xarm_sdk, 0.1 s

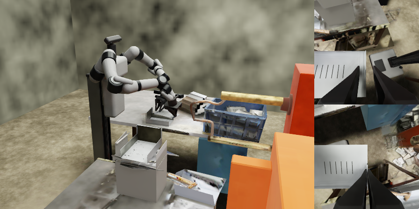R 461 -68 266, 10 32 -94, 96 -26 1, 2. L 328 -20 265, -17 -66 -73, -97 25 -1, 29. Camera 928 -1647 938, -33 88 -34, 94 35 0
right.set_servo_cartesian([461.0, -67.8, 266.4, 179.3, -19.8, 75.0])
right.set_gripper_position(20)
left.set_servo_cartesian([327.7, -20.1, 265.3, -179.6, -43.2, -105.0])
left.set_gripper_position(269)

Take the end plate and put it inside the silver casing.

right.set_gripper_position(0)
left.set_servo_cartesian([327.7, -18.8, 281.7, -179.7, -43.0, -104.8])
left.set_gripper_position(280)
